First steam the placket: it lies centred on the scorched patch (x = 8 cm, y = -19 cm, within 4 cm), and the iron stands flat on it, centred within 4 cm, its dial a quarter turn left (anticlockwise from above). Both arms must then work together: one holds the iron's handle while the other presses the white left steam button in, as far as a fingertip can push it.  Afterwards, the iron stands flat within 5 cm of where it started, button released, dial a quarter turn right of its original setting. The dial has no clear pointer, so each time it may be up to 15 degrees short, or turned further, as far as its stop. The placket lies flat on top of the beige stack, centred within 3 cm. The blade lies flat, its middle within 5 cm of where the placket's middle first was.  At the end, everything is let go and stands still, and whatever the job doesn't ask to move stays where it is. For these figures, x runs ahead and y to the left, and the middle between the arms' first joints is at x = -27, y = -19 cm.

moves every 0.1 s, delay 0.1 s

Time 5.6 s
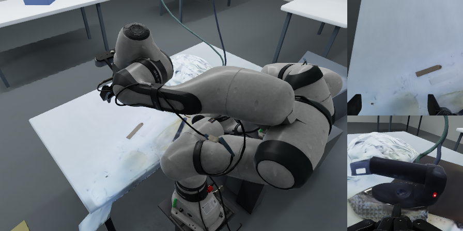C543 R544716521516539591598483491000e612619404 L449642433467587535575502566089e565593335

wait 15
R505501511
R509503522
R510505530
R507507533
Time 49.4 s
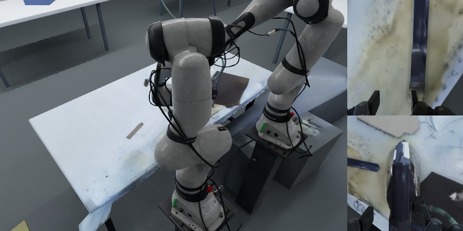C543 R548697538501600500512500599068e626565477 L511730480500600501595500470047e510573409

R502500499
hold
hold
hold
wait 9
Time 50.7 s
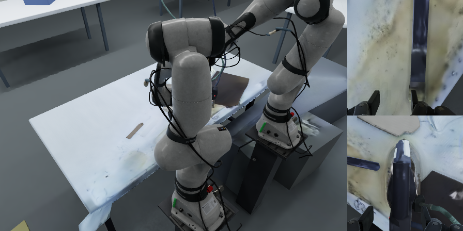C543 R548697538501600500512500599068e626565476 L511730480500600501595500470047e511573409

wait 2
L510501511499501500500
L520501522
L520501522
L523502525
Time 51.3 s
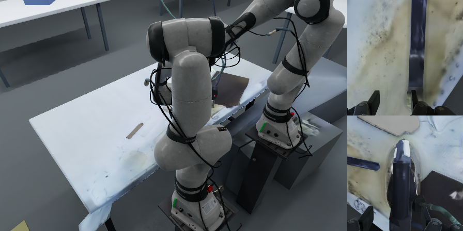C543 R548697538501600500512500599068e626565476 L513730483500600502595500469047e511573411

L521502524
L519502523
L513501517497500501500
L512501514
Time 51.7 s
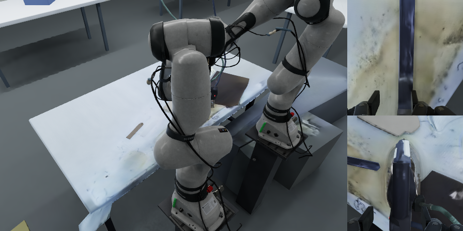C543 R548697538501600500512500599068e626565476 L520730490501600502595500469047e512575415

L510501512
L509501511
L507500509
L506500508498501501500
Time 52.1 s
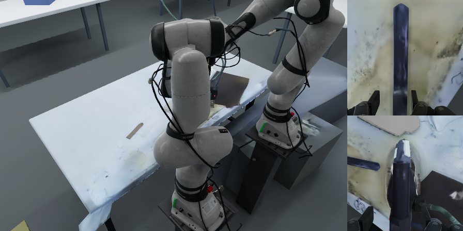C543 R548697538501600500512500599068e626565476 L524731494501600502595500469047e512577418

L505500507
L505500507
L506500507
L504500505497500501500
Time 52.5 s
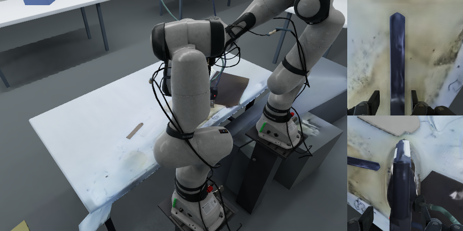C543 R548697538501600500512500599068e626565476 L525731496501600503595500468047e512578419

L502500502497499501500
L500500500497499501500
L499500499497499501500
hold
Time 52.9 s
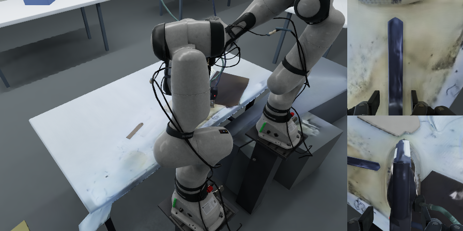C543 R548697538501600500512500599068e626565476 L526731498501600503595500468047e513578420

hold
hold
hold
hold
